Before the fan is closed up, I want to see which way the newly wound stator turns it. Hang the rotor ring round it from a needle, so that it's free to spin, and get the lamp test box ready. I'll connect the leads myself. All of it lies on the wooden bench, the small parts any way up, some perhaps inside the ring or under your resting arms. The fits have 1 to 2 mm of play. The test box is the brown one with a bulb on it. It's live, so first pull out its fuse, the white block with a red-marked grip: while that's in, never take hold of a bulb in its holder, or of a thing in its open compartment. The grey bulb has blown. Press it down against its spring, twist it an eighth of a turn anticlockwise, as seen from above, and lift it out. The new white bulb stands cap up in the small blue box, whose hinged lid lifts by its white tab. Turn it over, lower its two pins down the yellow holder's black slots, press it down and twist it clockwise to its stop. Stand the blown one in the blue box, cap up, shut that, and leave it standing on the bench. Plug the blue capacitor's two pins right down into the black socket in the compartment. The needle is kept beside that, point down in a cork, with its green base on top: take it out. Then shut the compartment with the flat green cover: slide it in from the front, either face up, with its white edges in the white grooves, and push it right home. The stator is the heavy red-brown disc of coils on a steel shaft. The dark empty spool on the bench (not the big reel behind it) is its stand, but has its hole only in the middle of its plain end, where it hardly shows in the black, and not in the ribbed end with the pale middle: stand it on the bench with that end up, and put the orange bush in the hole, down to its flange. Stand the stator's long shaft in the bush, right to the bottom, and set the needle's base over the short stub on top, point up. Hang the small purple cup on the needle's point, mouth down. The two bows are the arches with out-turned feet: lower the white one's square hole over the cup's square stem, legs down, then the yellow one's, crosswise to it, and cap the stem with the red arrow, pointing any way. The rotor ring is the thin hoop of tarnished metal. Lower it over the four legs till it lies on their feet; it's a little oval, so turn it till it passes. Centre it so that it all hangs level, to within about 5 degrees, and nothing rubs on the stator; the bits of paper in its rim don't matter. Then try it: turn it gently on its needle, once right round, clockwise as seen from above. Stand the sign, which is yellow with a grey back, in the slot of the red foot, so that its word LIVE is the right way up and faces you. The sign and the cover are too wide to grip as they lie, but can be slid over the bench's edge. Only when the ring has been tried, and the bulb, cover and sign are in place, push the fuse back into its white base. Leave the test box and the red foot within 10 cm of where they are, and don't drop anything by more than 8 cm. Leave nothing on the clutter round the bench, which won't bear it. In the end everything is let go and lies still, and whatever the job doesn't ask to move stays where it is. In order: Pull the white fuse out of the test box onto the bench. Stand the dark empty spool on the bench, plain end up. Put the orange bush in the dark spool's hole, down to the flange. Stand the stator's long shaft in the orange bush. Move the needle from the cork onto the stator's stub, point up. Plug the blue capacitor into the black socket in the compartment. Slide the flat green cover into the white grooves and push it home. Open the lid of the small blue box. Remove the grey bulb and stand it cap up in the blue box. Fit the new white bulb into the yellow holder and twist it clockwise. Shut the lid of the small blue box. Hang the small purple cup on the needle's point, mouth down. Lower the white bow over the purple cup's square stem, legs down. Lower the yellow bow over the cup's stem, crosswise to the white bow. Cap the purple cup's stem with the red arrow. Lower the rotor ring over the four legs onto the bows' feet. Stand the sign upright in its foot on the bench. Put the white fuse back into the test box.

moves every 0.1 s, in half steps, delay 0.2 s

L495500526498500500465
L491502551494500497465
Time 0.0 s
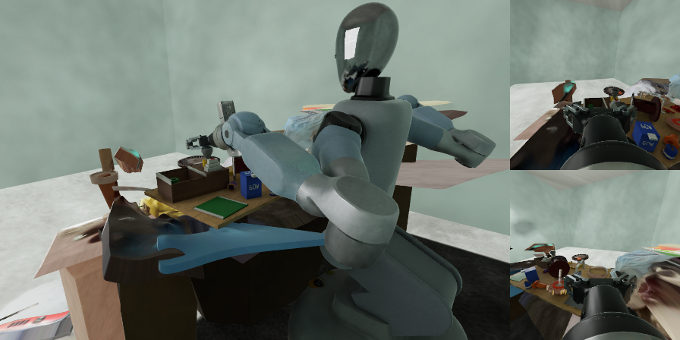C517 R605545611409527530532501595104e703562504 L452548476452529583587500550100e533551346

L495502570492502497474e395440515
L493504572492502497492e394434523
L493506570491502496500
L495510568491500496500
L501512571492500497500
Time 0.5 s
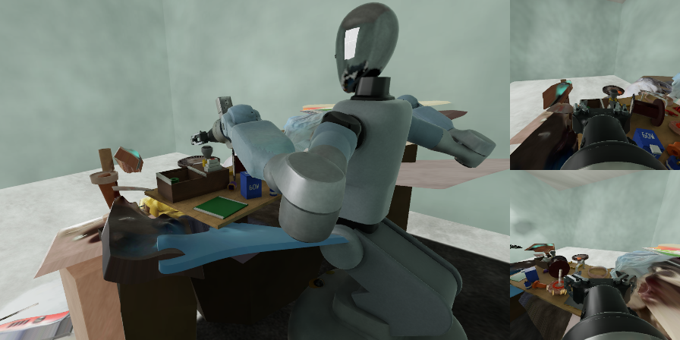C517 R605545611409527530532501595104e703562504 L450548492453536581587500550070e513541352

L505516570493500495500
L510526565493496493500
L515532562495494493500
L519538561495496495500
L524546547493496495500
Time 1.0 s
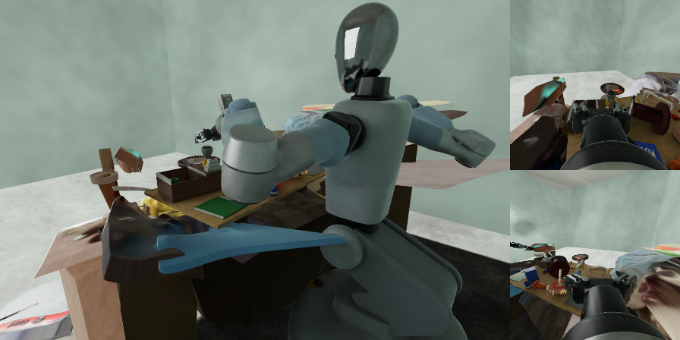C517 R605545611409527530532501595104e703562504 L451552508452541578585499553070e493533364

L528550534493494495500
L530546526493494495500
L527538521495498495500
L516524513
L513522506496498499500
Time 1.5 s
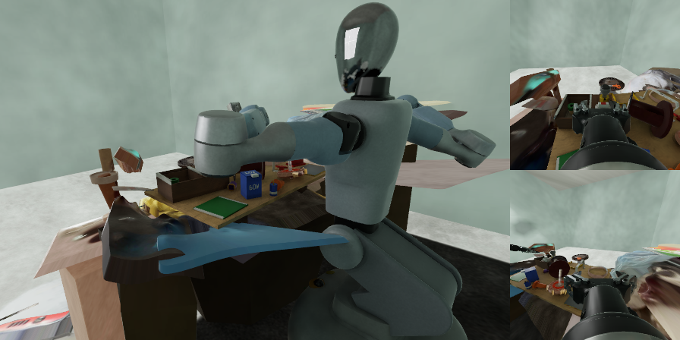C517 R605545611409527530532501595104e703562504 L457562517450546573582498557070e481527378

L513520505494496499500
L517520507
L513516505
L512516502496500499500
L510516502496498499500
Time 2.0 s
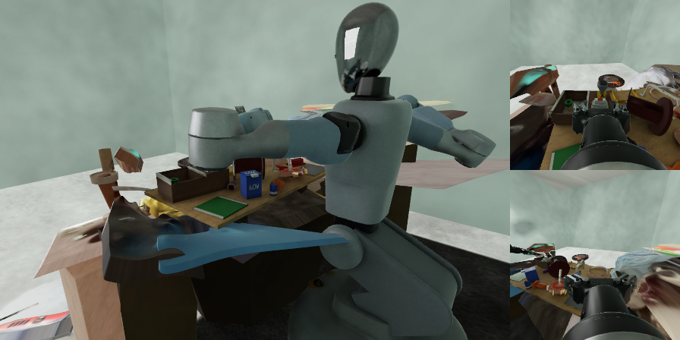C517 R605545611409527530532501595104e703562504 L460566518449549571581499559070e477526384

L511514504
L511516504496500497500
L506510501
hold
hold
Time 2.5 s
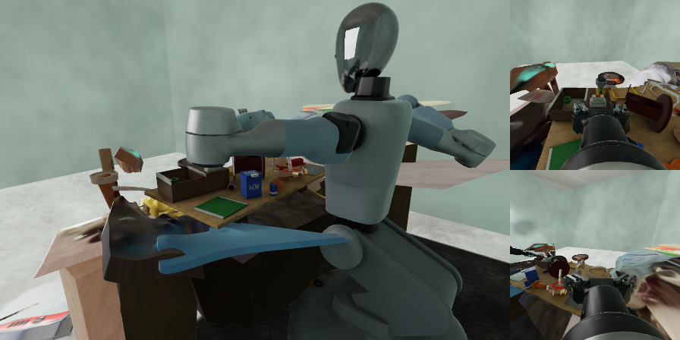C517 R605545611409527530532501595104e703562504 L462569519449551569581500559070e475526387

hold
L492508509
L484514519
L479522527
L477524526
L480522523
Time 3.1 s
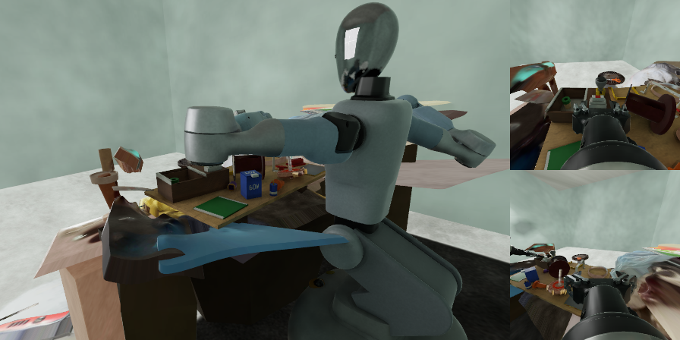C517 R605545611409527530532501595104e703562504 L459570522449551570581500559070e474525389

L484518519
L487514516
L490512512
L492510511
L495508507
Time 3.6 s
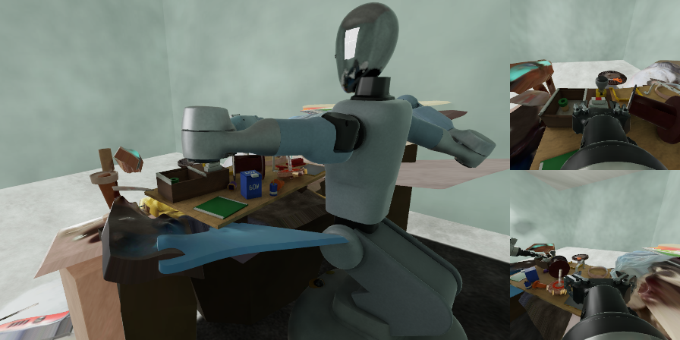C517 R605545611409527530532501595104e703562504 L455574527449551569581500559070e472526394

L495508507
L494508509
L494508509
L497506508
L497504504
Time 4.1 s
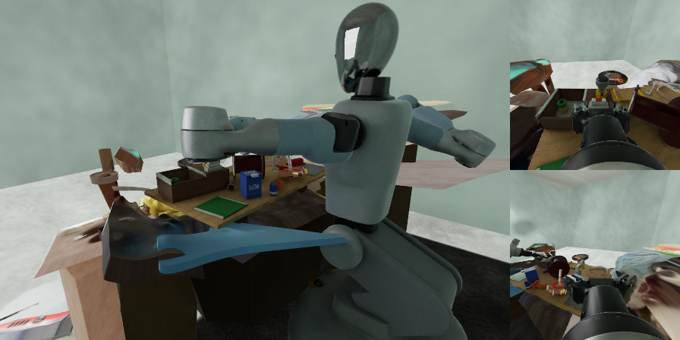C517 R605545611409527530532501595104e703562504 L453576528449551569581500559070e471526396

hold
L500502500500500500460
L502502500500500500460
L502502500500500500460
L500502500500500500460
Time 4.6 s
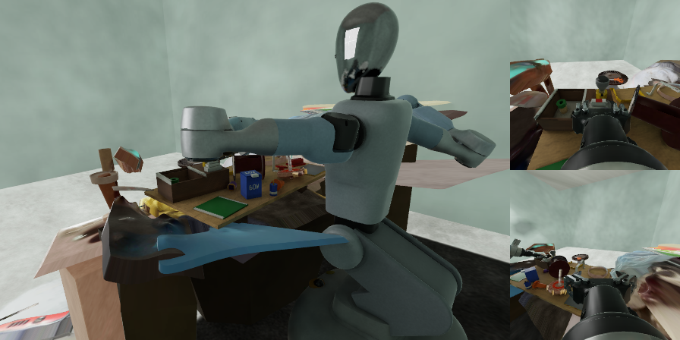C517 R605545611409527530532501595104e703562504 L453576529449551569581500559044e471526396

L500502500500500500460
L500502500500500500460
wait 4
L500486498
L502468498
L496450497499508508490
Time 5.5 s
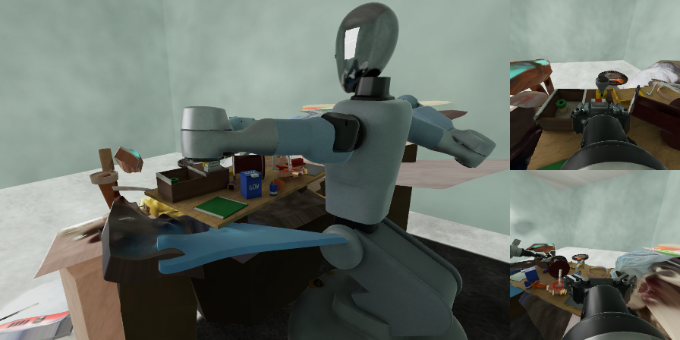C517 R605545611409527530532501595104e703562504 L453576529449551569581500559044e471526395

L493438495499516516490
L488450490498522522490
L488462488496528524490
L487476483494528523490
L481474482494526523490
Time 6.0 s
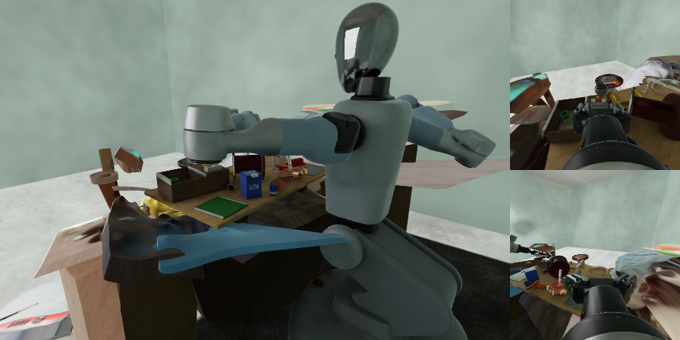C517 R605545611409527530532501595104e703562504 L452567527455548575589514544044e475525387

L483476483492526523490
L481474482492526523490
L483478485490526523490
L483480485488526522490
L483482485484526521490
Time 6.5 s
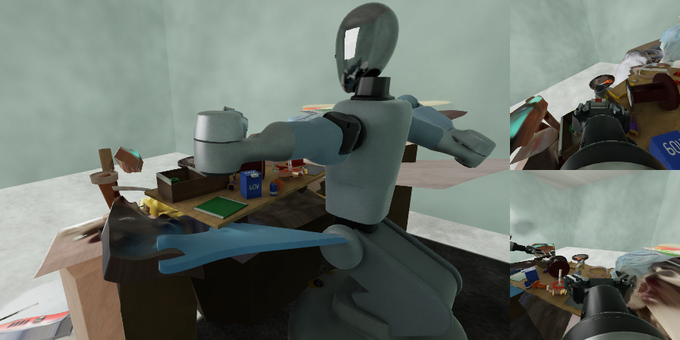C517 R605545611409527530532501595104e703562504 L449562524468547582592538514044e482527376

L481484484482524521490
L483486485482522521490
L486490485480520521490
L489494484478520520490
L493496484476520520490
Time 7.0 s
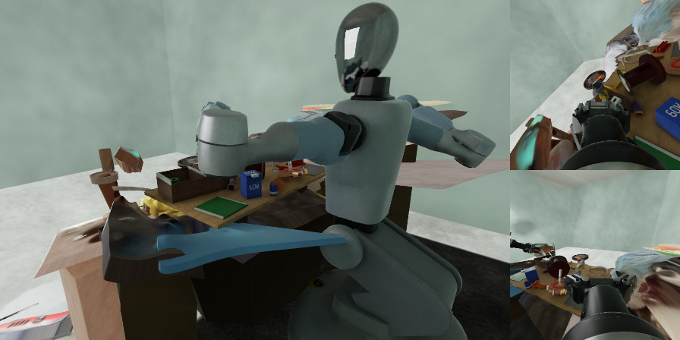C517 R605545611409527530532501595104e703562504 L446561521477557579584552488044e484526374

L493500482474518518490e494468513
L495502481472518517490e493462515
L495504473472516519490
L498508469472514519490
L503514464470514517490
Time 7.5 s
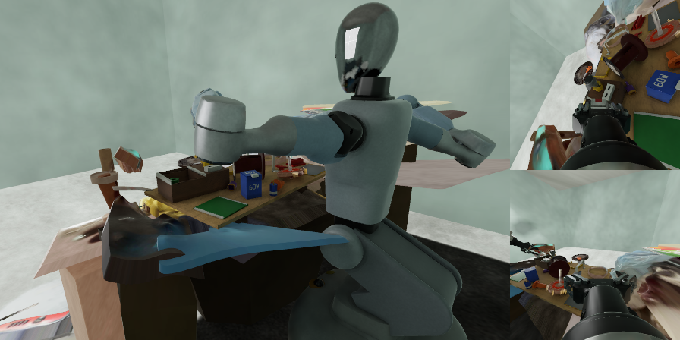C517 R605545611409527530532501595104e703562504 L446563515479574564569558456044e482520378

L505516462468514517490
L501516460470514517490
L502520458470514517490
L502524458468514517490
L501524462468516517490e499464516
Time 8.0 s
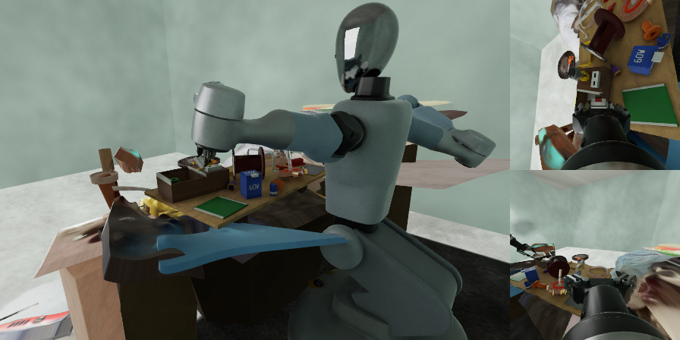C517 R605545611409527530532501595104e703562504 L447570505474587543554550432044e481513381

L498526467469518515490e498460522
L494528468469518515490
L489528473469518515490
L488530479469518513490
L484530485471518513490
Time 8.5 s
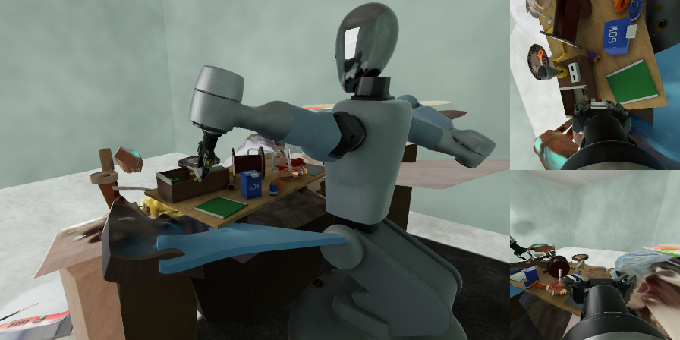C517 R605545611409527530532501595104e703562504 L446578498469592523538534414044e480506387

L484534485469518513490
L484536489469520515490
L483536493471520515490
L483538493471518515490e495456570
L483538495470518517490e498454579
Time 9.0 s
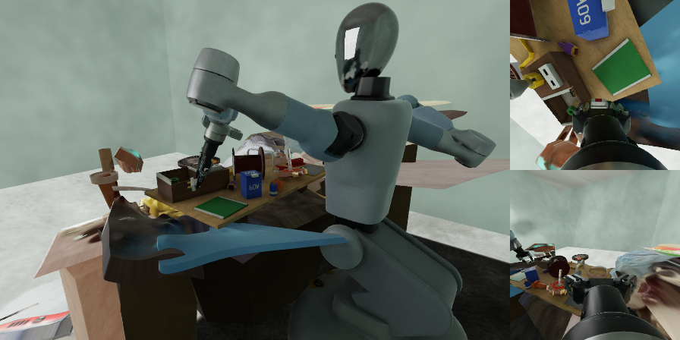C517 R605545611409527530532501595104e703562504 L443587495459591504519512403044e477498400

L484534497479514514490
L492532499489508506490
L494528499493504503490
L495520503495504503490
L495516503495504503490e500492522
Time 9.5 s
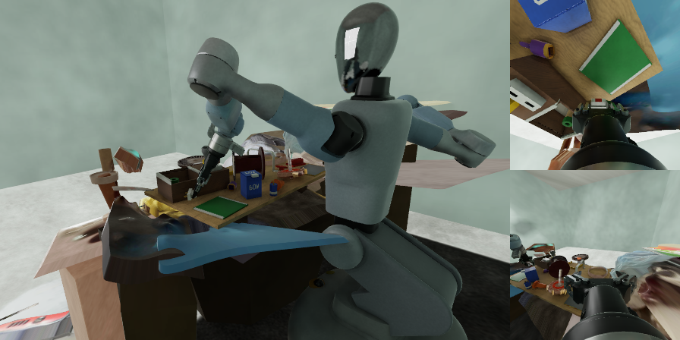C517 R605545611409527530532501595104e703562504 L441597495451587493508497400044e475493413

L495510503e502490521
L498508502
L498508502
L499510504
L499510504
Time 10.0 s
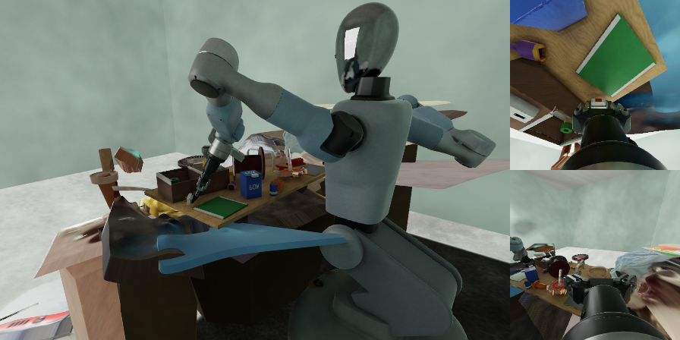C517 R605545611409527530532501595104e703562504 L440601495450586492507495400044e475492417

L499502504
L497498504
L497496504502500502525
L497496504502500502525
L501496504500500500523
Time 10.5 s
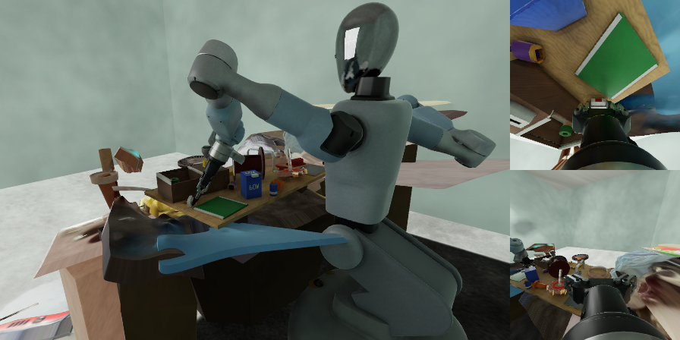C517 R605545611409527530532501595104e703562504 L440603495450586492507495400053e474493418

L501496504500502500507
L499496504
L499496504
hold
hold
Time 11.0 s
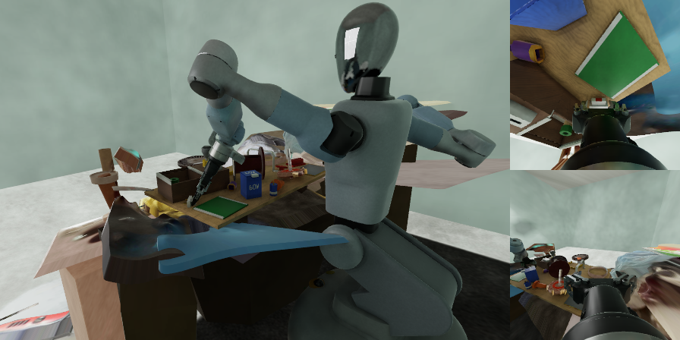C517 R605545611409527530532501595104e703562504 L440602495450586492506495400068e475492418

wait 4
L508486499
L518470501
L529452505
L535442507
L548444527505496497536
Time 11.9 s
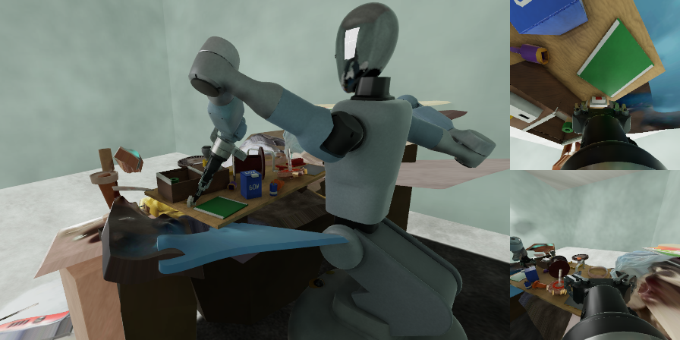C517 R605545611409527530532501595104e703562504 L445595495450586492506494400068e476489418

L557450545507492493537
L554456551507494493526e521458539
L548462550507494493508e525456539
L541464544507492495500
L540468546509494494500
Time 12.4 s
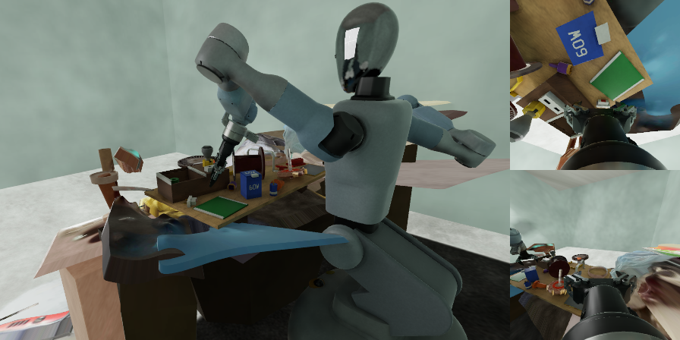C517 R605545611409527530532501595104e703562504 L459584505456590494512499401104e480482422

L544468549509498494500
L542470548509500494500e520472522
L541472552514502492500e521472518
L537472554515502495500
L539474552515504495500
